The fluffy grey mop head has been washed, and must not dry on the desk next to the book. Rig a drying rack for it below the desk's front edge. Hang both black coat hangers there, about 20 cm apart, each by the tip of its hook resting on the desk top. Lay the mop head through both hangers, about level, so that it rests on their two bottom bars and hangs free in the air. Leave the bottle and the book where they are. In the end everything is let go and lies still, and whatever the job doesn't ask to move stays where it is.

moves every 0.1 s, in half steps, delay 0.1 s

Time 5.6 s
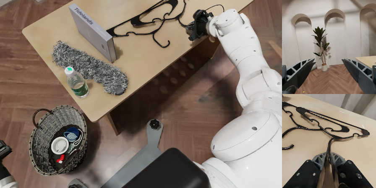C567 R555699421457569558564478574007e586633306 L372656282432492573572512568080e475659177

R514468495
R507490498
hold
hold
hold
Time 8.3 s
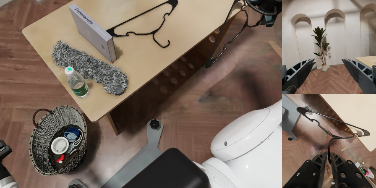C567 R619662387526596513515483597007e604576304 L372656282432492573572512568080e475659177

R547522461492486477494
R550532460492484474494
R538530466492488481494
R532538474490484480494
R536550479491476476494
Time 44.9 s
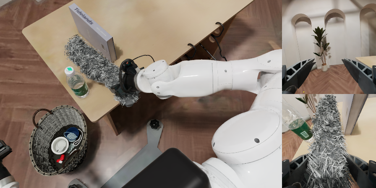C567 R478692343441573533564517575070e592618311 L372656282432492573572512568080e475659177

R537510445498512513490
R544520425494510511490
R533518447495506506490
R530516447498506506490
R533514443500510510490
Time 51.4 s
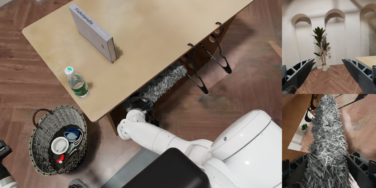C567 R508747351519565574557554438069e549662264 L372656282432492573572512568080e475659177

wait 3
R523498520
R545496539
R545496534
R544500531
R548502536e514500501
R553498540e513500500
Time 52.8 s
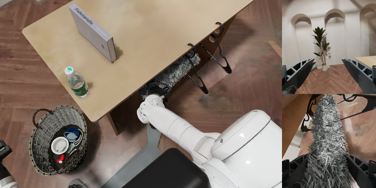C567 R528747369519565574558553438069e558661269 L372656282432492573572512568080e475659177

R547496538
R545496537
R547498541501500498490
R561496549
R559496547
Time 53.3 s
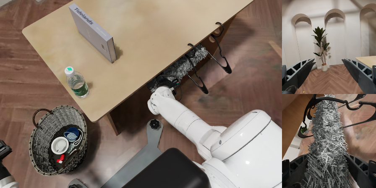C567 R539746378520564574558553439069e562660273 L372656282432492573572512568080e475659177

R559494547
R555494544
R537496531
R529498524e496498512
R525500524e494498511
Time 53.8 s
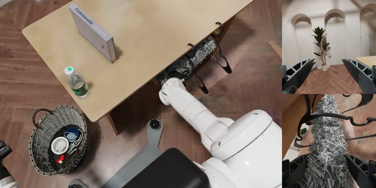C567 R551745388520564575559553439069e564658279 L372656282432492573572512568080e475659177

R527500520
R522500517
R519500514
R510500510
R507504508498500503490
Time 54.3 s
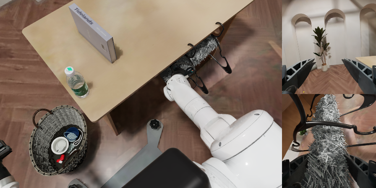C567 R555746392520564574558553438069e564658282 L372656282432492573572512568080e475659177

R506508509496498505490
R508504509
R506506509496500505490
R501510508494500508490
R506504509
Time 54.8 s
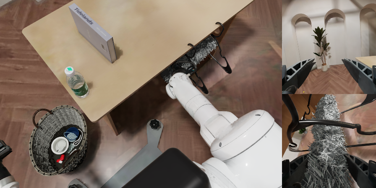C567 R556748393516567572556554437069e564657284 L372656282432492573572512568080e475659177

R504500505
hold
hold
hold
R502498501500500500514
R502498501500500500510
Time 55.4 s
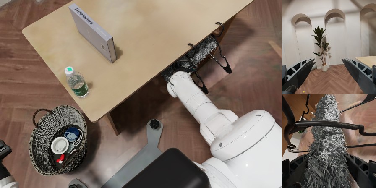C567 R556748394516568572556554437070e563657285 L372656282432492573572512568080e475659177

R500500500500500500509
hold
hold
hold
hold
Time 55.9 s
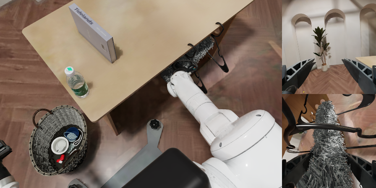C567 R556748394516567572556554437079e564657285 L372656282432492573572512568080e475659177

hold
hold
R510494497505504496500
R518490496512508491500
R523490492516510492500
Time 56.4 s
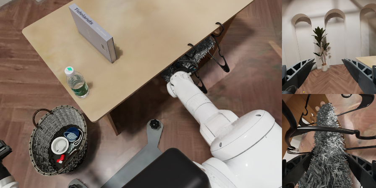C567 R558746394520564574556555438079e564657283 L372656282432492573572512568080e475659177

R525494486517510498500
R533496470515510504500
R538498456514510508500
R533496440507502510500
R527494428502496511500
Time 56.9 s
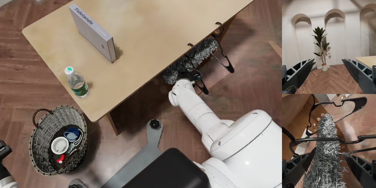C567 R564744389524555580549564442079e566659276 L372656282432492573572512568080e475659177

R519494452500496507500
R514496455498494506500
R508490456498492506500
R515494451496494505500
R510496470
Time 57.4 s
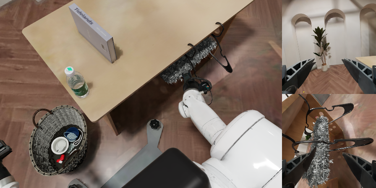C567 R568743375515557581548567443079e577657261 L372656282432492573572512568080e475659177

R510496477499496502500
R508494476499494502500
R511496476499494502500
R510494483
R509494484499498502500
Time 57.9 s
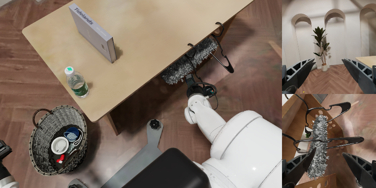C567 R570742369511558580548567444079e581655255 L372656282432492573572512568080e475659177

R508496486
R508496486500496500500
R507496488
R507498490499498502500
R502498497
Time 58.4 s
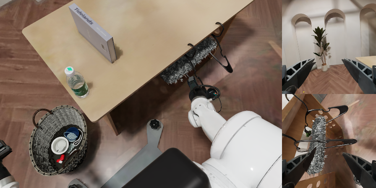C567 R571741366509559580549568445079e584654253 L372656282432492573572512568080e475659177

hold
hold
hold
hold
hold
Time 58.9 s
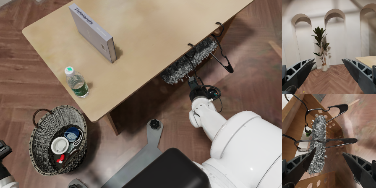C567 R571741366509559580549568445079e584653252 L372656282432492573572512568080e475659177

hold
hold
hold
hold
hold
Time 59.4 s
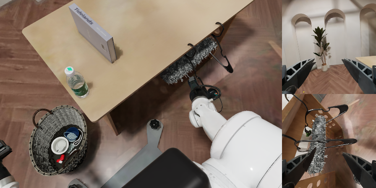C567 R571741366509559580549568445079e584653252 L372656282432492573572512568080e475659177

hold
hold
hold
hold
hold
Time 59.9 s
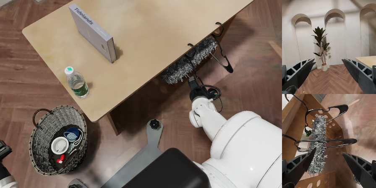C567 R571741366509559580549568445079e584653252 L372656282432492573572512568080e475659177

done
